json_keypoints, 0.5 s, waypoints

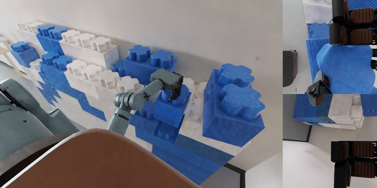R 386 -328 975, 50 5 -87, -87 9 -49, 144, tips -80 -43 124, -125 -203 92, -100 -217 87, -14 -81 61, 5 -92 52. L 538 201 1008, -6 -7 -100, 93 36 -9, 93, tips -69 65 112, -98 174 111, -75 188 108, -12 82 61, 8 92 53. Base. Head 36 45. Camera 48 33 1490, 57 43 -70, 59 -81 -1
{"right": {"points": [325.8, -334.2, 1079.3, 456.7, -335.9, 1015.8, 314.3, -321.1, 934.9], "thumb": [-79.5, -42.6, 123.9], "index": [-125.1, -203.4, 92.1], "middle": [-100.2, -216.6, 86.7], "ring": [-14.1, -81.3, 61.2], "little": [5.4, -91.6, 52.4]}, "left": {"points": [545.4, 209.2, 1127.0, 590.0, 221.1, 1002.8, 485.3, 180.9, 1012.4], "thumb": [-68.5, 64.9, 112.2], "index": [-98.3, 173.6, 111.2], "middle": [-74.9, 187.7, 107.5], "ring": [-12.1, 82.5, 61.3], "little": [8.4, 91.7, 53.1]}, "base": [0.0, 0.0, 0.000], "head": [0.627, 0.785]}

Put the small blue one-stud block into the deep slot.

{"right": {"points": [325.9, -334.3, 1079.5, 456.9, -336.2, 1016.0, 314.3, -321.1, 935.0], "index": [-124.9, -203.1, 92.4], "middle": [-100.1, -216.4, 86.9], "ring": [-14.1, -81.5, 61.6], "little": [5.4, -91.7, 52.7]}, "left": {"points": [555.8, 203.8, 956.0, 587.3, 210.0, 832.8, 507.9, 179.6, 840.5], "thumb": [-68.4, 65.7, 111.7], "index": [-98.2, 173.4, 111.3], "ring": [-12.1, 82.3, 61.0], "little": [8.4, 91.6, 52.8]}, "base": [0.0, 0.0, 0.001], "head": [0.626, 0.784]}
